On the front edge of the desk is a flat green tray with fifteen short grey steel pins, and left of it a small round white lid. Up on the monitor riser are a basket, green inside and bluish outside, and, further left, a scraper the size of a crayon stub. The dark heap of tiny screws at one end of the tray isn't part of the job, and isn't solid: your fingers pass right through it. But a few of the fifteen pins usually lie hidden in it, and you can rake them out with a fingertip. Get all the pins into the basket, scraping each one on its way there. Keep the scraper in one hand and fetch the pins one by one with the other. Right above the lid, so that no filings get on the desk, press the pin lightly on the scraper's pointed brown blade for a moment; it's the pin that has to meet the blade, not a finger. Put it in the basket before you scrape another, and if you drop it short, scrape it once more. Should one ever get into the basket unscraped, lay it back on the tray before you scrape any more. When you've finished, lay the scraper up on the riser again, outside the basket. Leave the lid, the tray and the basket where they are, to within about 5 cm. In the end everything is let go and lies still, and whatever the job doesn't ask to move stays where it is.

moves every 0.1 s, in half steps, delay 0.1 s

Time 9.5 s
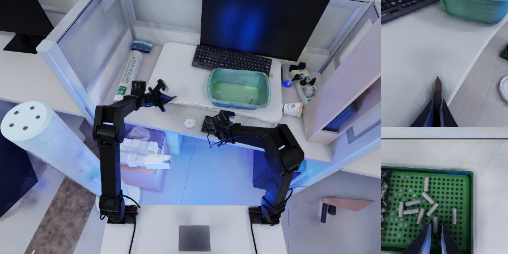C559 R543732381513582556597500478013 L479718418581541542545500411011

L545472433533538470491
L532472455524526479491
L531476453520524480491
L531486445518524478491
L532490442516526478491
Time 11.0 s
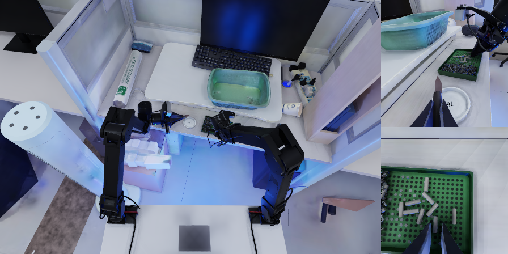C559 R543732381513582556597500478013 L494722395598511518517506402011

L505496485504508496491
L503492490504506498491
L501490492504504498491
L501490492504504498491
L501490494504504498491
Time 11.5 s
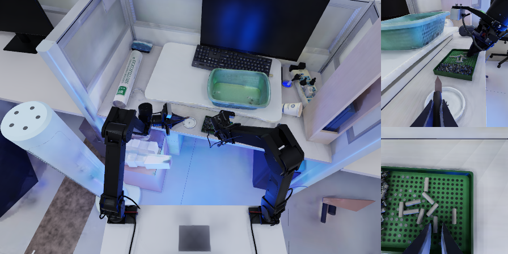C559 R543732381513582556597500478013 L494723394598510517516506401011

L502488496504504498491
L502490496504504498491
L501490494504506498491
L502490496504504498491
L501490494504504498491
L499490494504504498491
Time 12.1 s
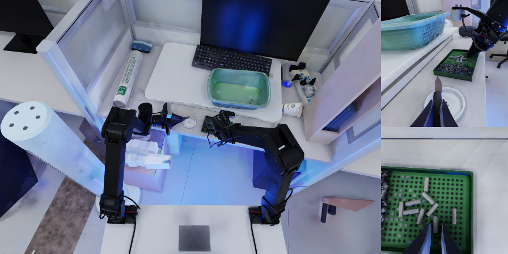C559 R543732381513582556597500478013 L494723394598510517516506401011

L499492494504504500491
L501492494504504500491
L501492494
L500488496504504498491
L500488496504504498491
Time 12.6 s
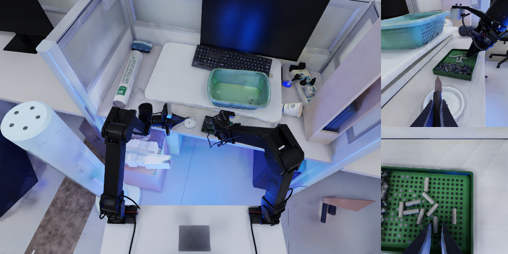C559 R543732381513582556597500478013 L494724394598510516516505401011

L502488496504504498491
L500488496506504497491
L500488496506504497491
L500488496506504497491
L500490496504504498491
L500490496504504498491
L499490494504504498491
L500490496504504498491
L499490494504504498491
